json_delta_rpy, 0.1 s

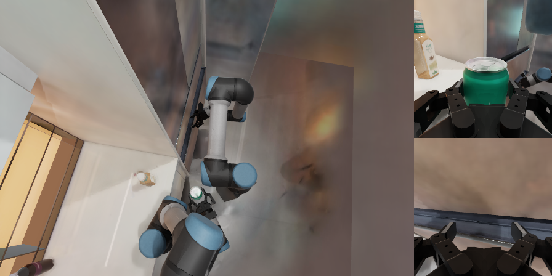R 550 -288 475, 24 78 -58, 83 -47 -30, 85. L 76 -21 850, 97 -15 -16, -15 -99 1, 61. Camera -15 -25 2083, 24 -17 -96, -58 -81 0

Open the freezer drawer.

{"right": {"position": {"x": -0.3, "y": 0.6, "z": -0.8}, "rotation": {"roll": -1.2, "pitch": 0.3, "yaw": 0.0}, "grip": 1.00}, "left": {"grip": 0.24}}
